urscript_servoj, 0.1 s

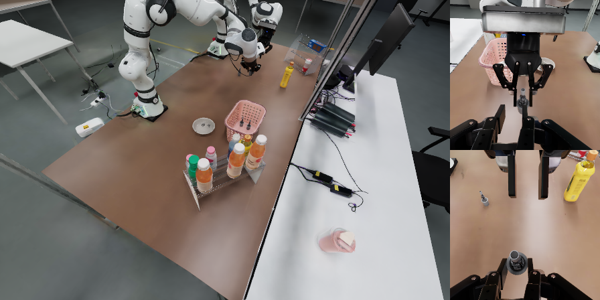R joints 21 21 17 -107 39 141 -86, 514 -32 252, -4 57 -82, 100 8 1, 32. L joints -23 12 -13 -113 -69 138 103, 524 44 330, 4 -81 -58, -100 -7 2, 28. Camera 844 -1156 876, -22 55 -81, 88 46 7
servoj([0.3585, 0.3678, 0.3005, -1.8626, 0.6832, 2.4600, -1.5030]) # right
rq_move(162) # right
servoj([-0.3973, 0.2074, -0.2281, -1.9739, -1.2077, 2.4090, 1.7943]) # left
rq_move(174) # left

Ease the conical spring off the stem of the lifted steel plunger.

servoj([0.3729, 0.4263, 0.2857, -1.7867, 0.6512, 2.4492, -1.4656]) # right
rq_move(255) # right
servoj([-0.4062, 0.2975, -0.2574, -1.9305, -1.2537, 2.4592, 1.8550]) # left
rq_move(173) # left
